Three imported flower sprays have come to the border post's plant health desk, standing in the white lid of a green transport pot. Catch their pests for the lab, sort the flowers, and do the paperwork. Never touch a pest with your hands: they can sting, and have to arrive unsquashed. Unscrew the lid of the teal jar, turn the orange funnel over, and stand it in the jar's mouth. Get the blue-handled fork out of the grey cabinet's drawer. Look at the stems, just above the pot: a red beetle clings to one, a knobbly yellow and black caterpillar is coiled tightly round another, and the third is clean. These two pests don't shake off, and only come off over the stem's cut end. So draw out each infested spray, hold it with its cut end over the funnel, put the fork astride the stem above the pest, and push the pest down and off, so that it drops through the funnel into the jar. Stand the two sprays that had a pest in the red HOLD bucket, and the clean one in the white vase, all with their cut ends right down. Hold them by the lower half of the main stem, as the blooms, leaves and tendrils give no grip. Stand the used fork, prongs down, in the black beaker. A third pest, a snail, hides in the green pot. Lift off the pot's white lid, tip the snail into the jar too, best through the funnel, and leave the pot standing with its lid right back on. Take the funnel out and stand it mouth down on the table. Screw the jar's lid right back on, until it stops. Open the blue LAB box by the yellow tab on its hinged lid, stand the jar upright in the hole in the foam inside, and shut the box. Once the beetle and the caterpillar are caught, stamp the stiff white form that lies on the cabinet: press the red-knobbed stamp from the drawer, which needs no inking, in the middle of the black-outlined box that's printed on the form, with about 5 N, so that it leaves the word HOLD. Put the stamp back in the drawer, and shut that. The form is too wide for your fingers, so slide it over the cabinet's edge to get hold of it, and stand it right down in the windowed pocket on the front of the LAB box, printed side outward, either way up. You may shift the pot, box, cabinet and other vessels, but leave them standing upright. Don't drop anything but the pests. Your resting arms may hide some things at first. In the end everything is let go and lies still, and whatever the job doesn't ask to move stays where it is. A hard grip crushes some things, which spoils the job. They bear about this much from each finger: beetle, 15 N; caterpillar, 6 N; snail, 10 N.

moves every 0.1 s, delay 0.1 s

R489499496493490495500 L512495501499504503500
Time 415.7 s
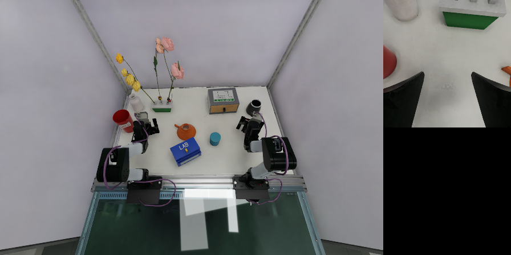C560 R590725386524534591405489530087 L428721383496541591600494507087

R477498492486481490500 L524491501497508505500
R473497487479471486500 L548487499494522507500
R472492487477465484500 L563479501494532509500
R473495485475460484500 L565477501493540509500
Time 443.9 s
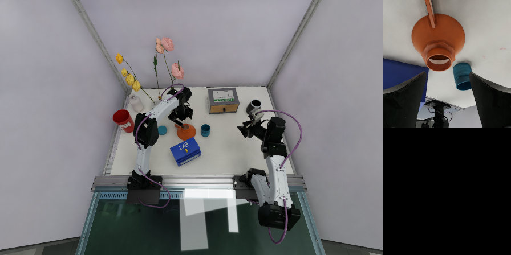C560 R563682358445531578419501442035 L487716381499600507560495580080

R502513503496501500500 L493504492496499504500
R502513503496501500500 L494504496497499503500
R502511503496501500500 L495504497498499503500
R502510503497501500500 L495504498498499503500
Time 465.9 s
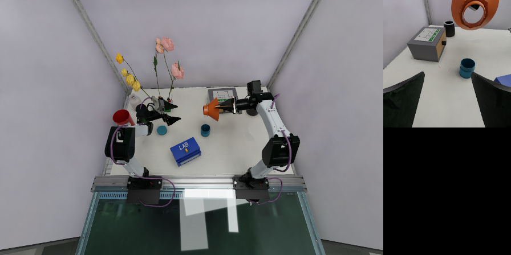C560 R530659370406534511495456590007 L479687383596494528528503404086

R504488498498500504493 L497516493494501500500
R505488499498501504493 L497519494493500500500
R505488499498501504493 L497519494493500500500
R504488499498501504493 L498516494496500501500
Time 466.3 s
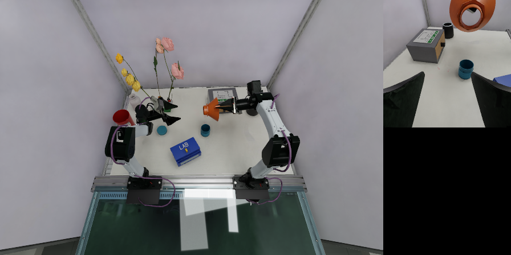C560 R530659370406534511495456590007 L479686383596493527527503404086

R504488498498500504493 L500515494498501501500
R504488498498500504494 L500515494
R505488499498501504493 L500515494497501501500
R505488499498501504493 L499516495497500501500
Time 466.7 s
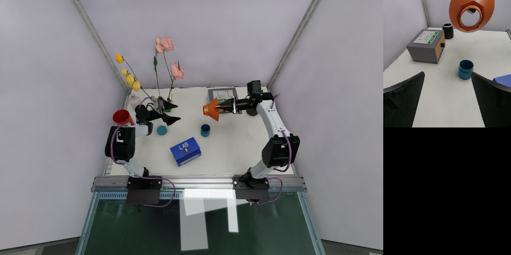C560 R530659370406534511495456590007 L479686383596493527527504404086

R505488499498501504493 L499516495496500501500
R504488498498500504493 L498516496496500501500
R504488498498500504493 L498516495496500501500
R503489498498500504493 L498516495496500501500
R503488498498500504493 L499516495496500501500
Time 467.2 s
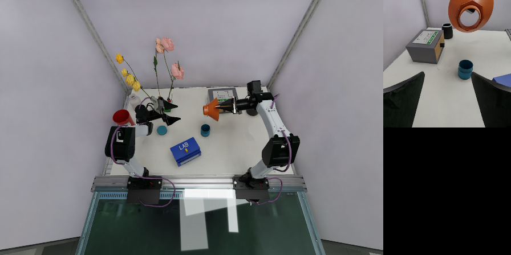C560 R530659370406534511495457590007 L479686382596493526526504404086

R503488498498500504493 L499516495496500501500
R503488498498500504493 L498516496496500501500
R503488498498500504493 L498516496496500501500
R503489498498500504493 L498516496496500501500
R502505498503497494493 L499516495496500501500
R501522499509495483493 L499516496496500501500
R500532496517488473493 L499516496496500501500
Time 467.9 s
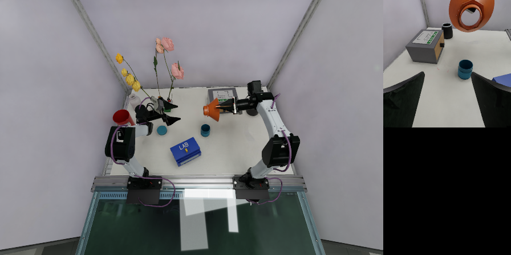C560 R530659370407534510494457590007 L479686382596493526526504404086

R500541492523483466493 L498515496497500501500
R499539487526477463493 L498515496497500501500
R501538484527473462493 L499515496496500501500
R504535484526470463494 L499514496496500501500
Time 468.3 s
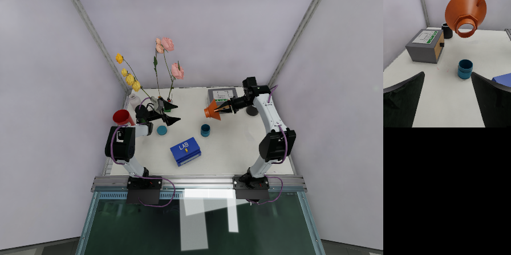C560 R529667370418556506468445577007 L479686382596493526526504404086

R507535486525469463493 L499514496496500501500
R509534487524467463493 L499514497496499501500
R510533488523466463493 L499514497496500501500
R511531490522464464493 L499514496496500501500
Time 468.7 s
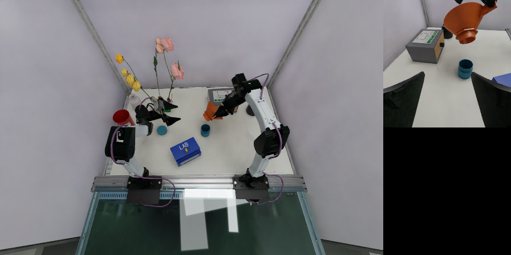C560 R527675366437578501432444548007 L479686382596493526526504404086

R513530492521463465493 L498514496496500501500
R514529493520462465493 L499514496496500501500
R515527495519461465493 L499514496496500501500
R513530498519461466493 L499514496496500501500
